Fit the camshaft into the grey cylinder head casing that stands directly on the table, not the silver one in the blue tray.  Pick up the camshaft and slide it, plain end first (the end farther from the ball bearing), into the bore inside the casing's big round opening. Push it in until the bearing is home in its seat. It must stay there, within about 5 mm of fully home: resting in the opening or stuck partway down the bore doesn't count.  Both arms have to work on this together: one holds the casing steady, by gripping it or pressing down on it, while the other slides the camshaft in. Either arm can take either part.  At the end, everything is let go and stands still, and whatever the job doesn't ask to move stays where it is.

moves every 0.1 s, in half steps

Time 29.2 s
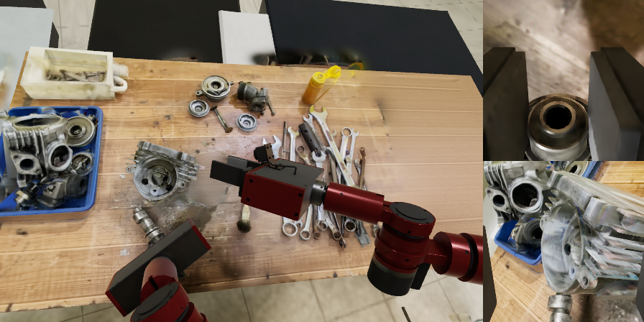C561 R513613302415538538553566553044e638583253 L490651277492592539425520437019e453604200

L553492497499482457490e499514486
L569480499499474439490e497520478
L577460504498468425490e496526470
L570436511498460415490e495528466
L552410521495454409490e494530462
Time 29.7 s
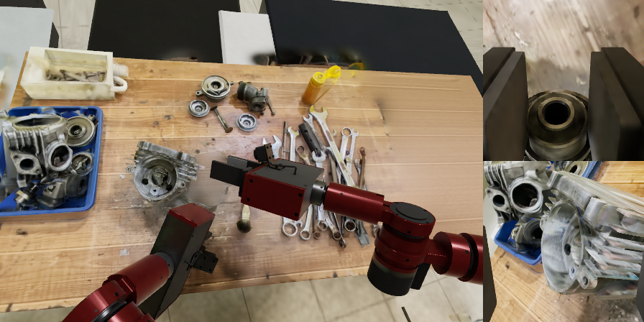C561 R513613302415538538553566553044e638583253 L509638279541580543476556420019e452609194

L523390530494452407490e495528460
L494372536496450405490e496528456
L460370533495454409490e496526456
L433374529496458417490e497522460
L419386524498462427490e496518464
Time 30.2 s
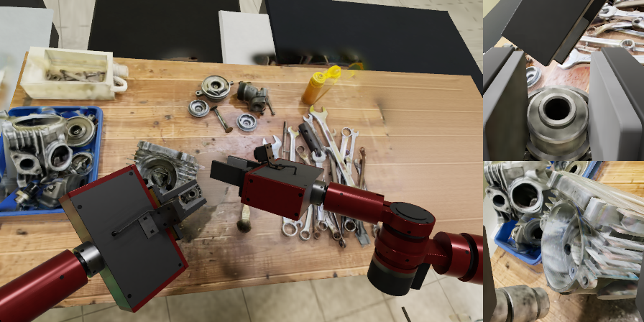C561 R513613302415538538553566553044e638583253 L501602288567530567557537426019e451616183

L417408514499470441490e498514470
L430434507501480457490e499510478
L458462503501488475490e499506488
L485490499500496492490e499502494
hold
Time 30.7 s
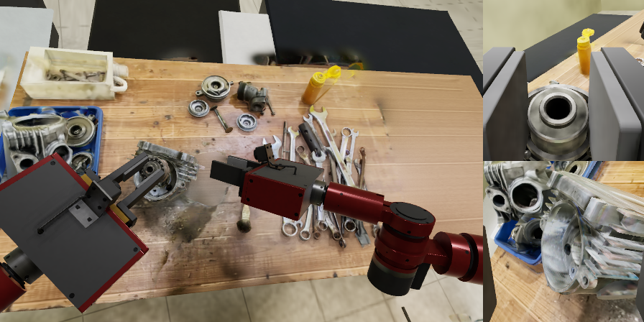C561 R513613302415538538553566553044e638583253 L489590290564511576574519435019e450618178

hold
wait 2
L501512504e494502501
L503544516500504502490e475508499
L497580525501506504490e455514500
L478598531500500502490e444518496
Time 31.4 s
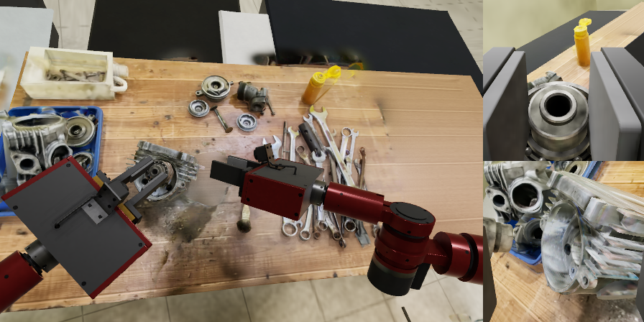C561 R513613302415538538553566553044e638583253 L489602294565511575573520434019e444620178

L464596530498496500490e446514495
L468568521496496501490e463508498
L486528509e485502499
L498504500
hold
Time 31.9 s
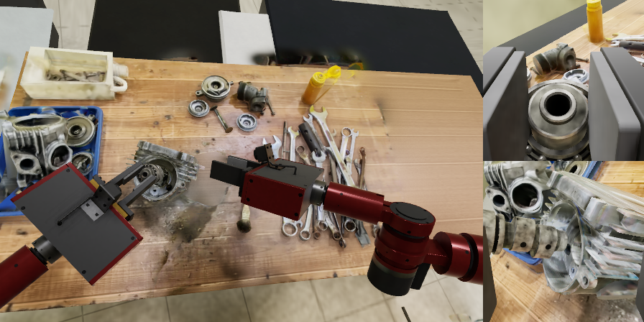C561 R513613302415538538553566553044e637583253 L484613297564512576574519435019e437622178

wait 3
R497498505502502500500e496502499
R490498519503504497500e482504502
R481498535503504495500e466502505
R472496543503504495500e452502506
R465496547501506496500e442500506
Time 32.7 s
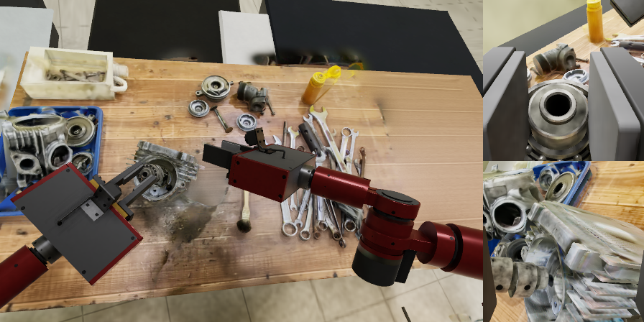C561 R509613311419540542558562553044e629584254 L484613297564512576574519435019e437622178

R458498542499504494500e433498504
R453502531498502492500e429498501
R449504517494500493500e428498499
R448508505493496495500e429496495
R449508493491494498500e437496493
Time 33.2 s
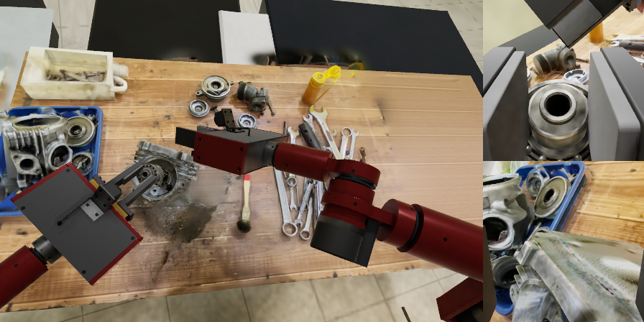C561 R498615318422547540562560550044e612583254 L484613297564512576574519435019e437622178

R456508485491494496500e447494493
R464506485493494497500e459494492
R477502489e476498495
R491500496e491500498
hold
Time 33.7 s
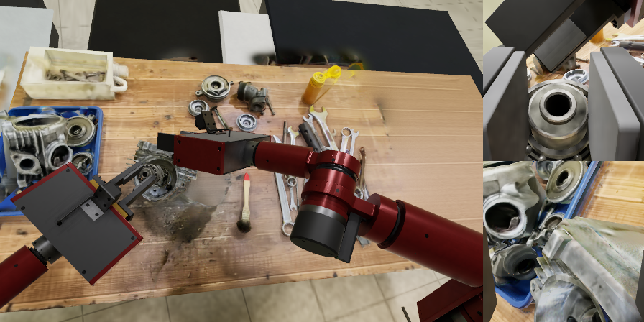C561 R491616315421550536562561550044e604583253 L484613297564512576574519435019e437622178

hold
hold
hold
R500506498500500500478 L500504502
R500512498500500500478 L500508502498500500490
R500510500498500500494 L498506502
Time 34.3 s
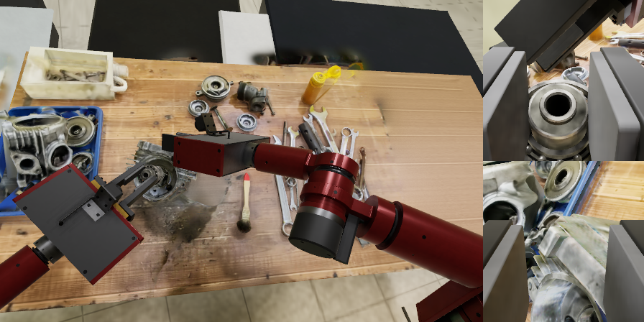C561 R491617315421550536562561550023e604584252 L484614297564513576574519435019e438621178

R500510500500500500477 L498504502498498502490
R500510500500500500477e488522484 L500504502
R500512498498500500495e486524483 L502504502
R495510495 L500504500
R500508500 L500504500498500502490
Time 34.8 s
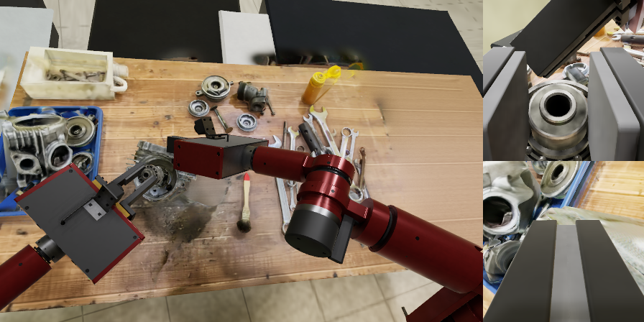C561 R491620315421550536561562549000e602587250 L484615298563514577574519436019e438621178

R500508500 L500504502
R500508500 L500502502
R500508500e489514488
R500506500e489516486 L500502502
R497506495 L500502502
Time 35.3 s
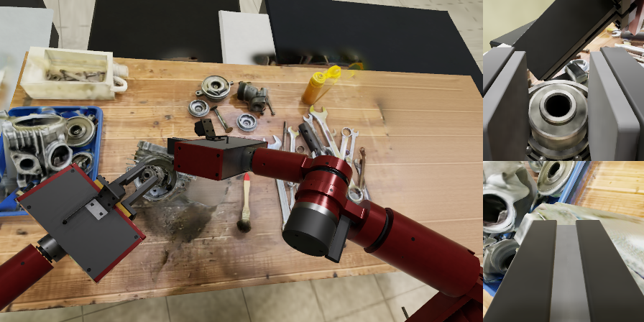C561 R491621315421550536561561550000e601589248 L484615298563515576574519436019e438621178

R500506498 L500504500498500502490
R500504500 L498504500
R500504500 L500502502
R500506500
R500506500e490510490 L500502502
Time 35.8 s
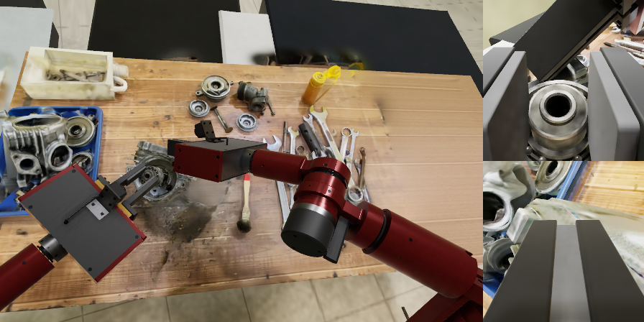C561 R492623315421550536562561550000e601590248 L484616298563516576574519435019e439621178

R500504498e489512488 L498502502498500502490
R497504497 L498504500
R498506500 L500502502
R500504500 L500504502
R500504500 L500506502498500502490
